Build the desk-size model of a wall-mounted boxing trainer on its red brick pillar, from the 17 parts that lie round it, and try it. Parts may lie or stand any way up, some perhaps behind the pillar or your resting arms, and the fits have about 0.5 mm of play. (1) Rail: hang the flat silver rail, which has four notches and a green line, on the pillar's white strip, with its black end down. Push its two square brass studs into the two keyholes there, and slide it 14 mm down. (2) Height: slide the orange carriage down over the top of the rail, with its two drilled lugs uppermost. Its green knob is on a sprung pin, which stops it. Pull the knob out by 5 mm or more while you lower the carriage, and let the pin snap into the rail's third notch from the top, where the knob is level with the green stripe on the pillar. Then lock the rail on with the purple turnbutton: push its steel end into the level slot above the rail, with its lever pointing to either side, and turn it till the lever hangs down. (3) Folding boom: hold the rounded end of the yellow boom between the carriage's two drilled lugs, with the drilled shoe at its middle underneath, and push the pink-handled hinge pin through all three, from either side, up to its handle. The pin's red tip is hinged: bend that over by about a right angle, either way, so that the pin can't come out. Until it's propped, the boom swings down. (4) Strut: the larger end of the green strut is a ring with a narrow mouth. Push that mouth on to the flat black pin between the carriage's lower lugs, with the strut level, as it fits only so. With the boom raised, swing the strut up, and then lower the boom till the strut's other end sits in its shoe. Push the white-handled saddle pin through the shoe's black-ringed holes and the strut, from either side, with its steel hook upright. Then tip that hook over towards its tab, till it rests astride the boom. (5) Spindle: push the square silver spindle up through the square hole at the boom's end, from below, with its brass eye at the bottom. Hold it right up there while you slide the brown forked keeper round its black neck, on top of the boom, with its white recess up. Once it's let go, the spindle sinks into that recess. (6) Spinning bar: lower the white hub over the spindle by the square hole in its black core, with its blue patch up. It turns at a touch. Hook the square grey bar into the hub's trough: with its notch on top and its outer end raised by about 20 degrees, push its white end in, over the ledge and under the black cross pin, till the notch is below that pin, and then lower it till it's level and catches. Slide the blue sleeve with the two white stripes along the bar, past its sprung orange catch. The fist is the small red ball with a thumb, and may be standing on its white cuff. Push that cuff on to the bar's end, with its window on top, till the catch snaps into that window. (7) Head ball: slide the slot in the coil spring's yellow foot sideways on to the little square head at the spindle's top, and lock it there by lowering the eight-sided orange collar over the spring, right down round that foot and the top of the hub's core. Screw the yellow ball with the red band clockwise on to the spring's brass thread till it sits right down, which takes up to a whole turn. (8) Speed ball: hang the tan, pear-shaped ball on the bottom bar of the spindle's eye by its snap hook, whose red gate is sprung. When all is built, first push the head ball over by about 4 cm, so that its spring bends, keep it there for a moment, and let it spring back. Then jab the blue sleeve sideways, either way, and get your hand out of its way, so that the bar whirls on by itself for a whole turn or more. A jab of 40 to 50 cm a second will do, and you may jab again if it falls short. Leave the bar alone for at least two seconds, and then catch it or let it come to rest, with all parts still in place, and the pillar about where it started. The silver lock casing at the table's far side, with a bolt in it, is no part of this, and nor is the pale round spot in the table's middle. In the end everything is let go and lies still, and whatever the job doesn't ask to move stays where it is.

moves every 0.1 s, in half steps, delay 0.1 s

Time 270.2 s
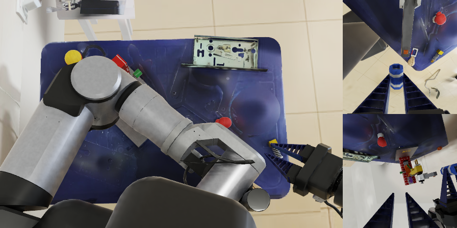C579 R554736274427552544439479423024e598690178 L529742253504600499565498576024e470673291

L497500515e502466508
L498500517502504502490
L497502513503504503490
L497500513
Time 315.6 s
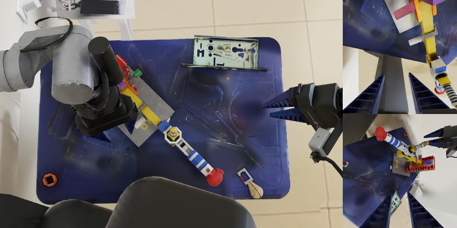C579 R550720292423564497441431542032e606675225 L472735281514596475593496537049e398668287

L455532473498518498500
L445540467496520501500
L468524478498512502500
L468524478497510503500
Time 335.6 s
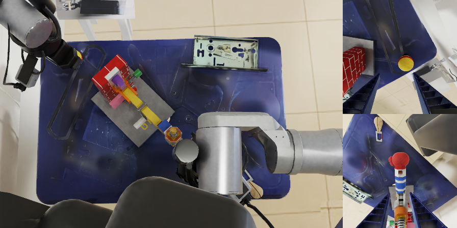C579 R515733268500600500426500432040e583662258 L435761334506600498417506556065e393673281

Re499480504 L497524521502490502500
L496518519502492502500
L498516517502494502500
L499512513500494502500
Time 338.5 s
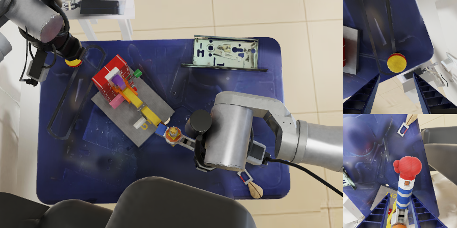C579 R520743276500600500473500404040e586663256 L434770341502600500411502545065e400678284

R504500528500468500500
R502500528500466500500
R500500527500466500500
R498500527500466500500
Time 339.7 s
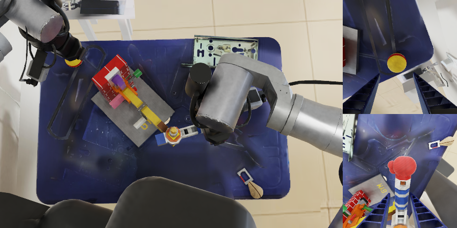C579 R520743288500600499536499407040e580663260 L434770341502600500411502545065e400678284

hold
hold
hold
hold
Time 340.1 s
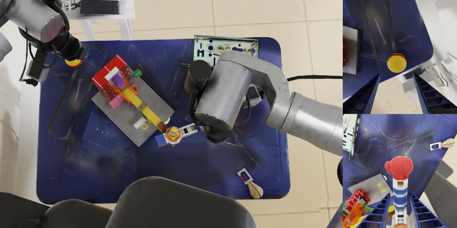C579 R520743289500600499537499407040e580663260 L434770341502600500411502545065e400678285

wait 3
L500514502
L500530502500500502500
L504538499499500504500
L504534499
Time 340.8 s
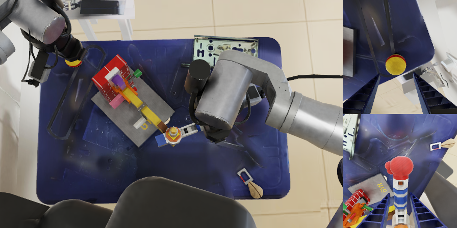C579 R520743289500600499537499407040e579663260 L433773342501600500411501545065e401680285

L504528501
L502522500
L502514500
L500512498
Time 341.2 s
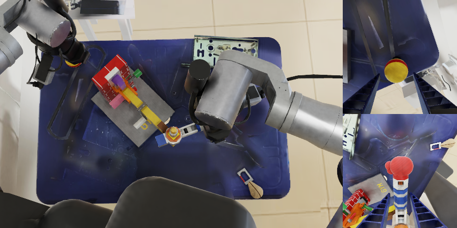C579 R520743289500600499537499407040e579663260 L434778342500600500411500545065e404683285

L502514500
L502516498
L502514498
L502514498
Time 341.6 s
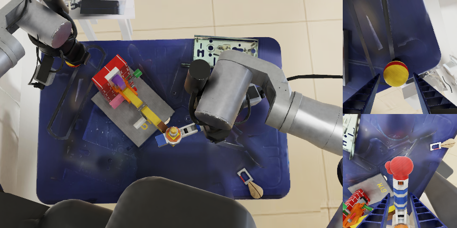C579 R520743289500600499537499407040e579663260 L434781342500600500411500545065e405684285

L502514498
L502510498
L502504498
hold
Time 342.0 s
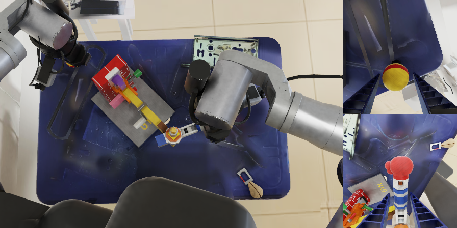C579 R520743289500600499537499407040e579663260 L434783342500600500411500545065e406685285

hold
hold
L502502498498500500460
L502502500498500500460
L502500502500502500460
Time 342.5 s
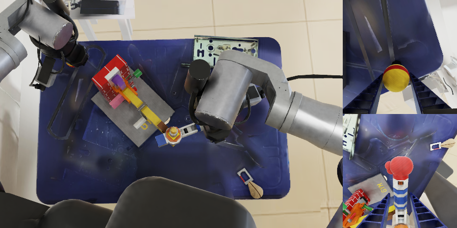C579 R520743289500600499537499407040e579663260 L434783342500600500411500545049e406685285

L500500500500500500460
L500500500500500500460
L498500500500500502460
hold
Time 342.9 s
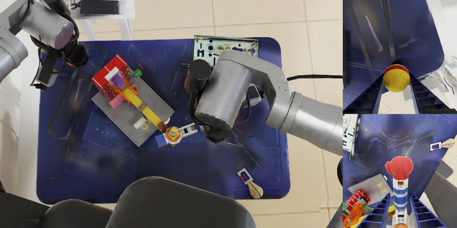C579 R520743289500600499537499407040e579663260 L434783342500600500411500545047e407685285

hold
hold
hold
R500482500500500500512 L498486500
R500462500500500500512 L500474500
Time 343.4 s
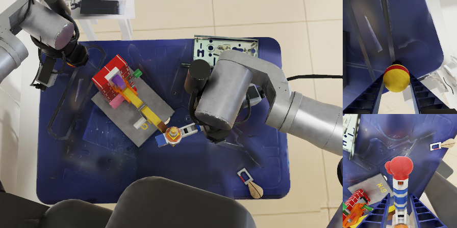C579 R520742289500600499538499407043e580662260 L434782341499600500411499545047e406685285

R519448492500490502507 L497452488496504499490
R538442479498476502500 L496434474491508498490
R545466473497474503500 L492438463491512496490
R541490474497478503500 L493452450487516497490
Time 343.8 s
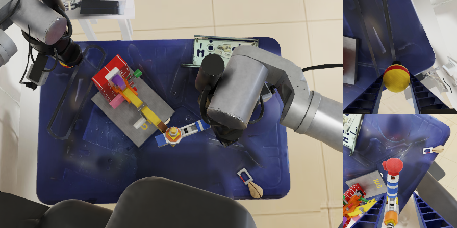C579 R525733286499600497548498412052e584658258 L432772337500600495413502549047e401679285

R544502469495478503500 L487460442485516497490
R525500482497486503500 L495474468493508497490
R523506483496488501500 L495474468493508497490
R532512476497480503500 L495462452487514495490
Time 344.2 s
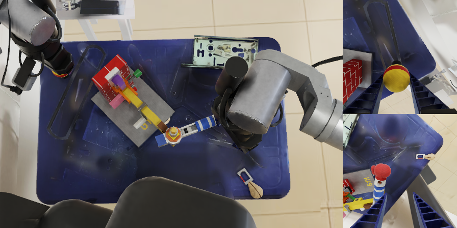C579 R532733281498600494560497420052e591657253 L430765328501599487418508556047e395674282

R540516470495478503500 L490456447487516495490
R524510480497486503500 L497474468493510497490e485494487
R521514483496488501500 L499474467493510497490e485496487
R528520477497480503500 L503462452490514492490
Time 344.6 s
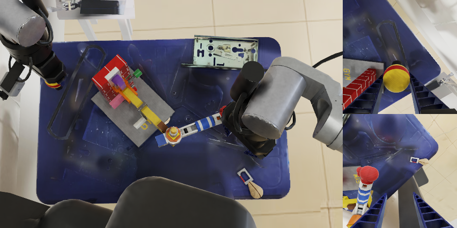C579 R538735277497600491570496429052e595658249 L429758319501598478424515563047e391670280

R535524472495478503500 L498454447488516492490
R521514483496486501500 L499472467493510495490
R517514486496486501500 L503472469495510495490
R524518480497480503500 L508460453492514492490
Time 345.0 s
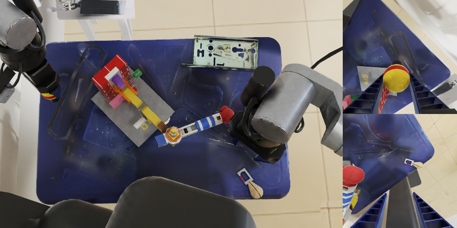C579 R543739273496599488580496440052e597659245 L429750309503596471431523568047e387666277

R532524476497480503500 L509454449491516490490
R517514486498486500500 L505472470494510493490
R515514486496486501500 L512472471496510493490
R519520483497478503500 L521460456495514489490
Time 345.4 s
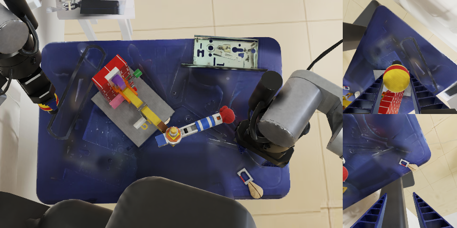C579 R547742269496599485587496451052e599660243 L430743301506594466439531573047e384661274

R524524480496478501500 L522454452495516489490
R515514486498488500500 L512472473498510492490
R513514487498488500500 L521472475500508492490
R515520486497478503500 L533462464501510487490
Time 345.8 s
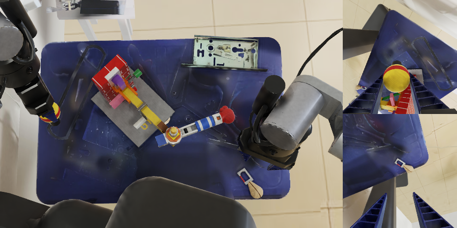C579 R551746266497598483593496464052e600661241 L434735293509592463448537577047e381656272

R516524482497476503500 L538456461501514485490
R512516489498488500500 L521474477500508492490
R509516488498488500500e501516494 L528476479505506493490
R511522487498480502500 L542466470506508488490
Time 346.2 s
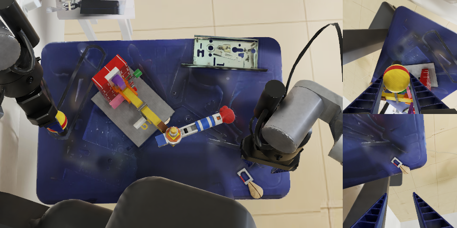C579 R553750264498598481597497477052e601663240 L440728286514592462457540581047e380651269

R511524483497476503500 L548458467507510486490
R508516490498486500500 L529476481505504493490
R506516490498486500500 L531476483505502497490
R508522490498478500500 L548468477509502494490
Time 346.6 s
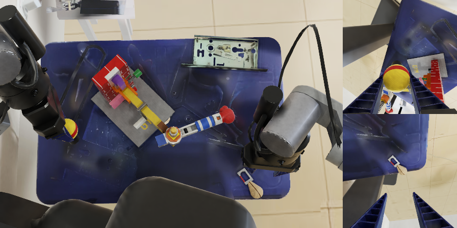C579 R555754261500598479600498491052e601666240 L448722281519592465463540584047e380646268

R507528486496478501500 L556460475512506491490
R504518491498488500500 L533476484509504494490
R504518491498486500500 L537478490510500498490
R506524488498478502500 L553472488512498499490
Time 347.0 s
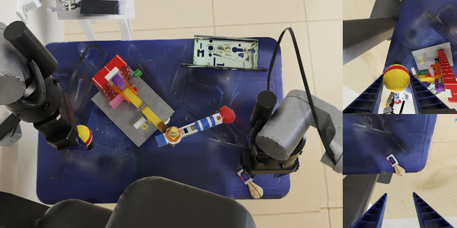C579 R556758259502597478600499505052e600668240 L457716277522593471465535587047e380644269

R505528487497476503500 L566466485516502496490
R504516491498488500500 L539480491510502498490
R503516493498488500500 L540484497508500500490
R502524491498478500500 L557482499512494506490
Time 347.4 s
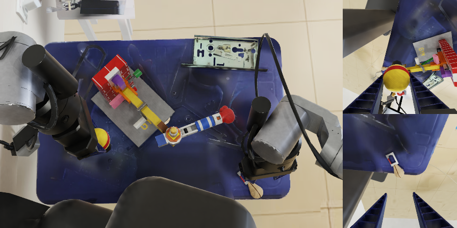C579 R557762258504597476598501519052e599670241 L467711275522595479464528589047e385649276

R501530487498476500500 L571476496513498505490
R502518491498486500500 L543484498509500502490
R500518492498486498500 L544488504509498504490
R500524492498480500500 L558486511510492510490
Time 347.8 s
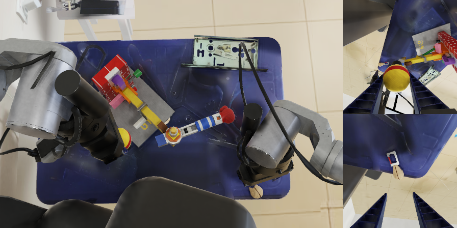C579 R557767256507597476594502533052e597673242 L478707275519597487459520589047e399653288

R499528488496476501500 L570482511511494512490
R503518493498486498500 L543490507508496506490
R500518492498486500500 L541492509506496509490e559460517
R501522494498482500500 L549494516507492513490e576450518
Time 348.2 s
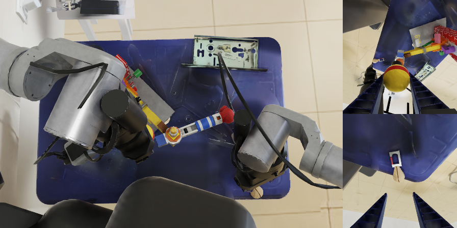C579 R557771255510596476589503546052e595675243 L489705277513599494454512588047e417652298

R498522490498484498500 L549492516507494511490
R499518494498488498500e491520498 L538494512504494509490
R501514494498490500500e495516495 L528496508504494507490e541462501
R500506498 L522506505503496505490e524460497
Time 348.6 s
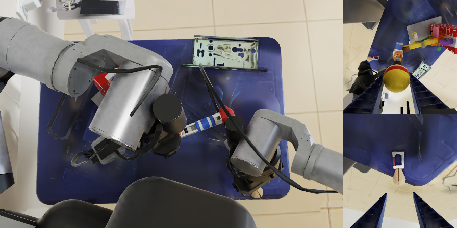C579 R556775253513596475583503556052e593678244 L497704280505600498449505586047e430645300

L514512509
L511512504500498502490
L511510502
L511510502500498502490e511478495
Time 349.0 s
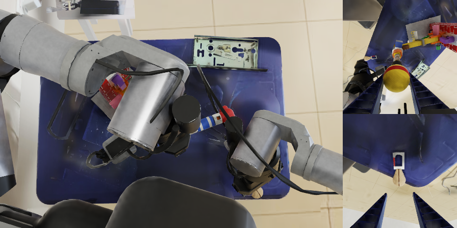C579 R556775253513596475583504556052e593679243 L500706281503600499447502585047e434641300

L509508502e511472495
L505506505503498503490
L507508503
L506506501
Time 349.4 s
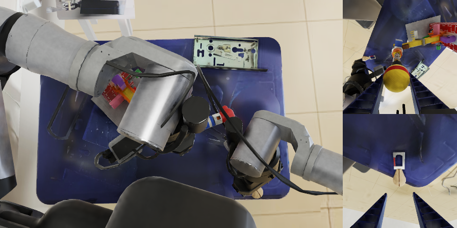C579 R556775253513596475582504556052e593679243 L501708282501600500446500584047e436638300

L504502501
Le503488497
Le502488498
hold
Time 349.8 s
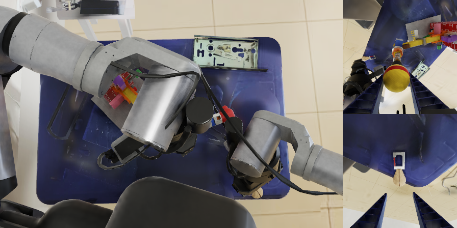C579 R556775253513596475582504556052e593679243 L502709282501600500446500584047e437637300

hold
hold
R500498500505498505500
R502494500512496509500
